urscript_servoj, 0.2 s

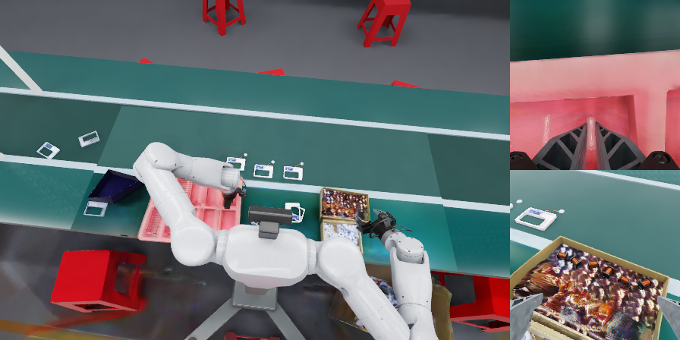R joints 6 49 -32 -119 50 8 33, 254 -410 179, 75 28 -59, 36 -93 1, 82. L joints -9 -51 52 -110 -54 41 -18, 306 175 25, 0 0 -100, -100 1 0, 5. Camera -152 30 1266, 46 3 -89, 10 -99 2
servoj([0.0992, 0.8554, -0.5587, -2.0770, 0.8784, 0.1313, 0.5844]) # right
rq_move(2) # right
servoj([-0.1643, -0.8907, 0.9112, -1.9147, -0.9351, 0.7124, -0.3200]) # left
rq_move(239) # left

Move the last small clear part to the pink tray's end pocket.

servoj([-0.1745, -0.9013, 0.9244, -1.9122, -0.9508, 0.6978, -0.3135]) # left
rq_move(255) # left
